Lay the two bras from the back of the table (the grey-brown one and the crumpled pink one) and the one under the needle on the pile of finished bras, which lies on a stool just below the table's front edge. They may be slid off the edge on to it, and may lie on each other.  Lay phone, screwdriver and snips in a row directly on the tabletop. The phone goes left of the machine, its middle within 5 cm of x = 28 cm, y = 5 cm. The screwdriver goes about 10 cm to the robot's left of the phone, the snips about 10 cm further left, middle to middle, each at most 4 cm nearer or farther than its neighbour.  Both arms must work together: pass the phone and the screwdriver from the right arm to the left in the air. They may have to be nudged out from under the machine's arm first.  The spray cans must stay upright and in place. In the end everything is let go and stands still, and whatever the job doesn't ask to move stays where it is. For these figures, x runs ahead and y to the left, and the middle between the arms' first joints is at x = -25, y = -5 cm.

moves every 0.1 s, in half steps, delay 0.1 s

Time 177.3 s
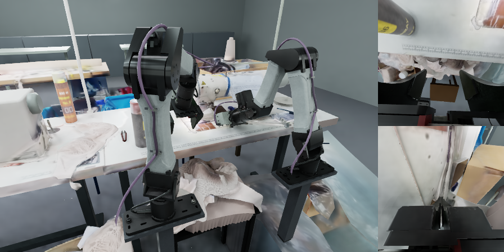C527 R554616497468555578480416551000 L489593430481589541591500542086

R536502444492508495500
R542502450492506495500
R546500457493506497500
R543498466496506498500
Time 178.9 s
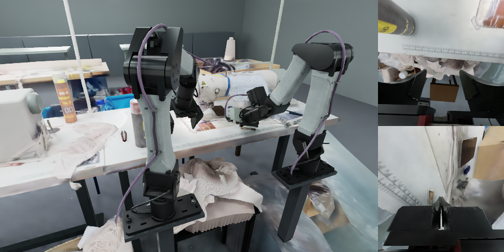C527 R564613480471561574504424565000 L489593430481589541591500542086

R493444504516544556500
R491440508520544558500
R494438509520546558500
R492436510521546560500
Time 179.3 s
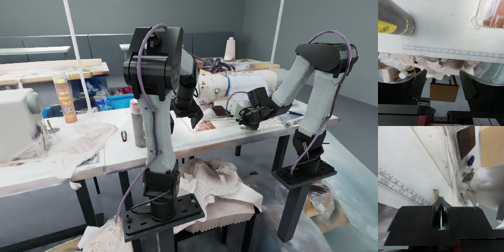C527 R564613476473559576534432565000 L489593430481589541591500542086

R492436510521546560500
R494436509521546560500
R493438507521546560500
R493438507521546560537
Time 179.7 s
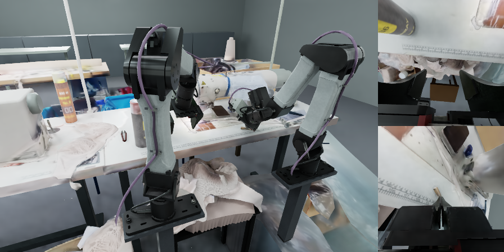C527 R564612473476555580556441558000 L489593430481589541591500542086

R494438509519546561537
R494438509519546561526
R494440506519546561500
R496446500518546559500
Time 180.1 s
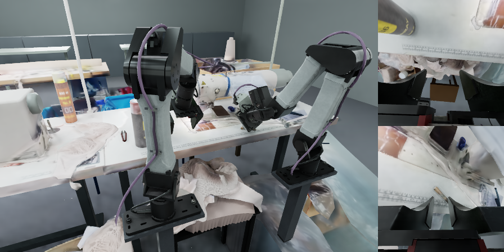C527 R564609471480550584580459544036 L489593430481589541591500542086

R497452499516546559500
R500454507517536546500
R501456506514536545500
R503458501513538546500
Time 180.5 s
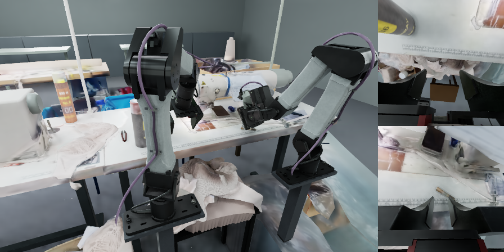C527 R563607469484546587593477529036 L489593430481589541591500542086

R501458502514532538500
R501462502515530535500
R506468501513528532500
R505468504511524526500
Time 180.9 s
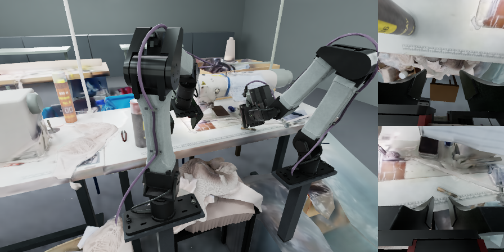C527 R562606468488545589598491518036 L489593430481589541591500542086

R504464507514518519500
R502466511516514514500
R500464512516510511500
R500464512516510511500
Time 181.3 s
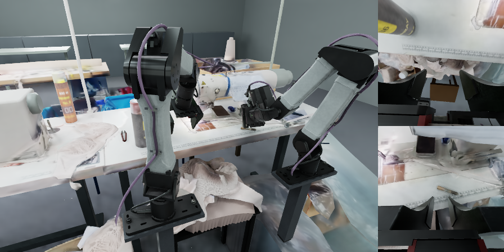C527 R563606467490545589599496513036 L489593430481589541591500542086

R500466512516510511500
R500470512515508509500
R499474510511506507500
R497478511510502505500
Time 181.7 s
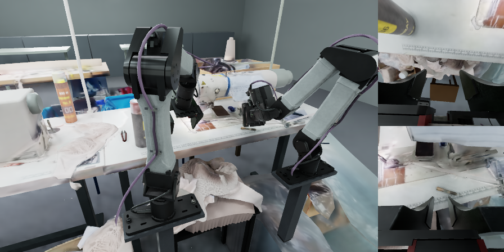C527 R564604467492542590599498510036 L489593430481589541591500542086

R494482509508500505500
R494488506505500504500
R497496502
hold
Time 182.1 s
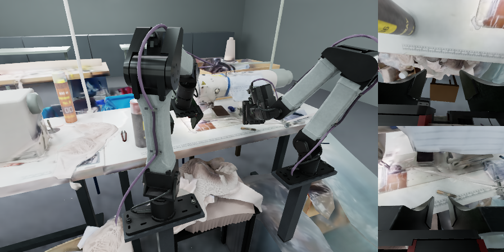C527 R563602469492538592600500508036 L489593430481589541591500542086

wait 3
R501502502499494498500
R503504501499490498500
R508506502499478498500
R513508501499466498500
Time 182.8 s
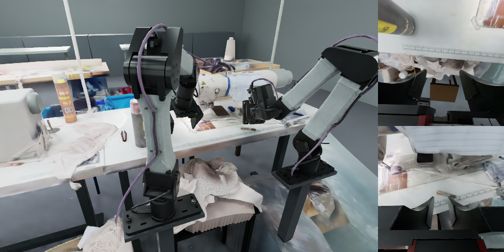C527 R564602469492538592600500509036 L489593430481589541591500542086

R514506503499452498500
R504504502499438498500
R496502500501428497500
R488504496501422497500
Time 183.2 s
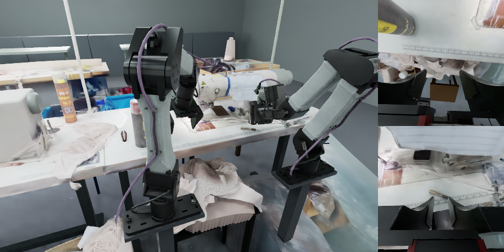C527 R571603471481540590598501521036 L489593430481589541591500542086

R483504492502418499500
R479506489502416499500
R480500494503416501500
R481494496504416500500
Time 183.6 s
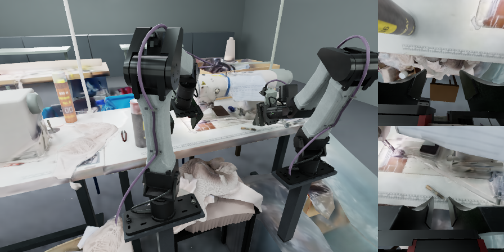C527 R575606471461542582591502542036 L489593430481589541591500542086

R485500488501416502500
R489508479497418502500
R492514472493420504500
R492514465493420507500
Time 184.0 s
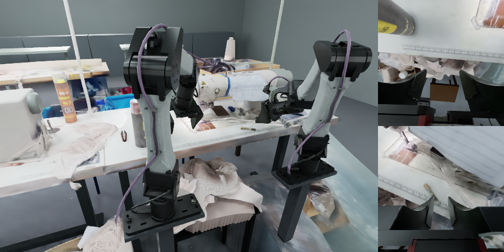C527 R578604476436542565570497571036 L489593430481589541591500542086

R492514460492426510495
R489512453490434514495
R485508446487444517500
R485502446486450518500
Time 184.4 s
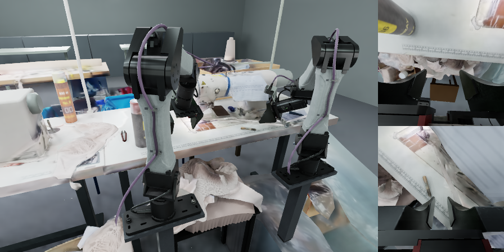C527 R582607479422546543545493589032 L489593430481589541591500542086

R486498447487454520500
R486492452487464520500
R484488451486472523500
R483482454484478524500
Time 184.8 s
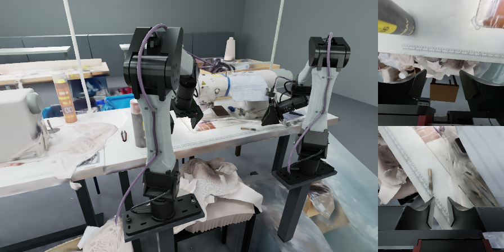C527 R583609477416548525525493597032 L489593430481589541591500542086

R483482461484488524500
R483480466483494522500
R482480467483498522500
R485482472483502522500
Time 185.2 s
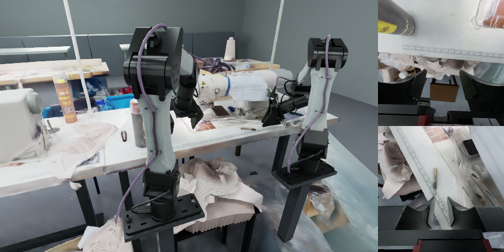C527 R583609475414548518517493598032 L489593430481589541591500542086

R485482476482502521500
R486482478482504521500
R485484479483502518500
R487486480485502514500
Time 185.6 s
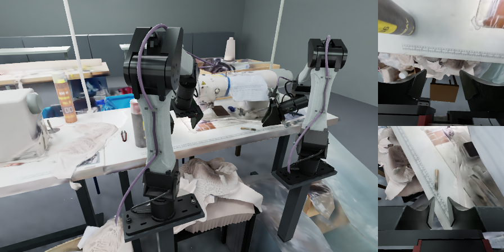C527 R583609475412544517517495598032 L489593430481589541591500542086

R489490483488502510500
R493494485492502505500
R496498490494500501500
R499500494
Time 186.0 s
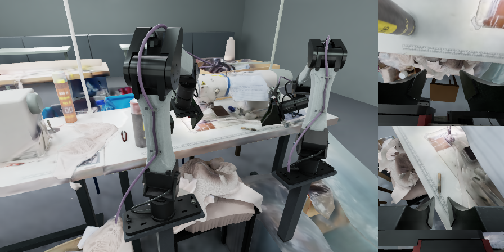C527 R581607473410540516518501598032 L489593430481589541591500542086

R500502496
hold
hold
hold
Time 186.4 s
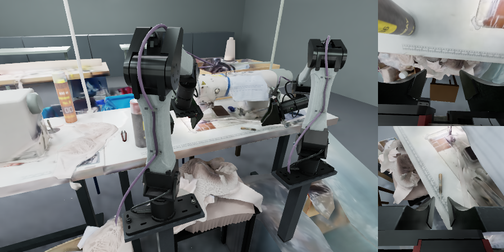C527 R581607472410540516518502598032 L489593430481589541591500542086

R497508499
R493514500
R487524501
R485532502501498497500
R486530504
R487530506
